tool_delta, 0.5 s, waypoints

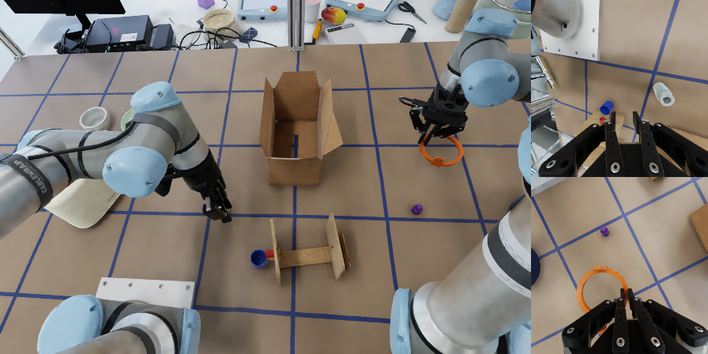R 374 682 485, -7 99 -12, -87 0 49, 11. L -145 639 274, 22 94 -27, -10 30 95, 36. Camera 775, -7 87 49, 100 8 0

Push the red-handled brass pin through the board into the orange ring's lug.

R600540434498500517490 L485449524525483496499
